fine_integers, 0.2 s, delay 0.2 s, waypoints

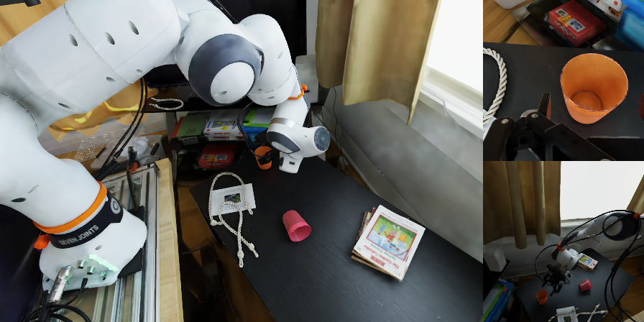R 477 352 97, -30 71 -63, 92 38 -1, 88. Camera 289 -358 771, 8 73 -68, 95 -27 -18
47686,35165,9651,-12995,-19368,-6000,8788

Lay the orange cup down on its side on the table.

46758,38774,5518,-13200,-19410,-6174,8818
